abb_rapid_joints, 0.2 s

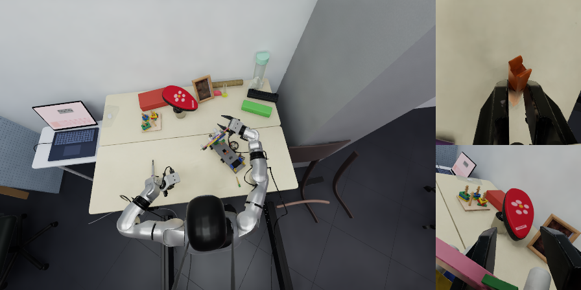R joints -85 -43 68 65 70 -19 53, 465 -83 260, 58 81 -7, 77 -51 39, 39. L joints -40 85 -38 -27 -26 50 -59, 219 201 52, 9 -26 -96, -95 -32 0, 12. Camera 45 -41 994, 38 -2 -93, -9 -100 -2
T_ROB_R: MoveAbsJ [-84.9,-43.1,67.9,64.6,70.0,-18.8,53.0], vmax, fine, tool0;
T_ROB_R: g_MoveTo 39.2;
T_ROB_L: MoveAbsJ [-39.9,85.0,-38.4,-26.8,-25.9,49.8,-58.8], vmax, fine, tool0;
T_ROB_L: g_MoveTo 11.9;

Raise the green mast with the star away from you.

T_ROB_R: g_MoveTo 37.9;
T_ROB_L: MoveAbsJ [-40.7,80.3,-41.3,-25.7,-23.3,53.1,-56.5], vmax, fine, tool0;
T_ROB_L: g_MoveTo 0.0;
